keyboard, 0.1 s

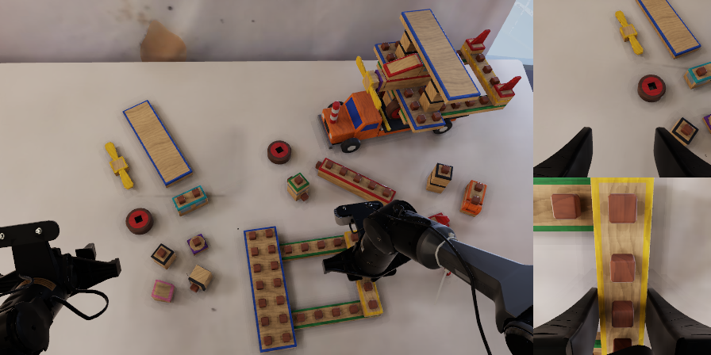R 176 816 248, 0 100 -1, 99 0 15, 32. L -293 656 226, -10 73 67, 99 0 14, 45. Camera 845, 0 88 48, 100 0 0

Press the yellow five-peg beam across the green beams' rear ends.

R> r9 w1 z15
